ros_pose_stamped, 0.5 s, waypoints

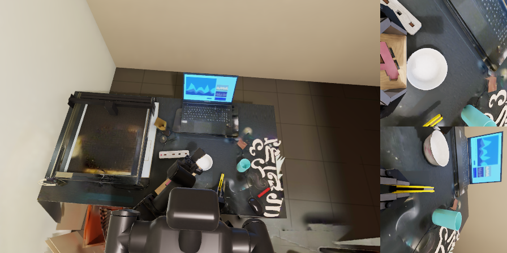R 244 -167 53, 88 -18 -44, -20 -98 0, 15. L 379 -15 94, 35 -32 -88, -69 -72 -1, 93. Camera 55 17 1363, 41 1 -91, 8 -100 2
right_pose: {position: {x: 0.2436, y: -0.1673, z: 0.0526}, orientation: {x: 0.845, y: -0.085, z: 0.525, w: 0.055}}
right_gripper: {position: 0.0147}
left_pose: {position: {x: 0.3792, y: -0.0147, z: 0.0943}, orientation: {x: 0.900, y: -0.362, z: 0.227, w: 0.086}}
left_gripper: {position: 0.0927}

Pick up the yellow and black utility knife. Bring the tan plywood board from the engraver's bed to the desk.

right_pose: {position: {x: 0.2458, y: -0.1645, z: 0.0530}, orientation: {x: 0.842, y: -0.088, z: 0.529, w: 0.057}}
right_gripper: {position: 0.0000}
left_pose: {position: {x: 0.3044, y: 0.0053, z: 0.0068}, orientation: {x: 0.913, y: -0.351, z: 0.193, w: 0.073}}
left_gripper: {position: 0.0522}
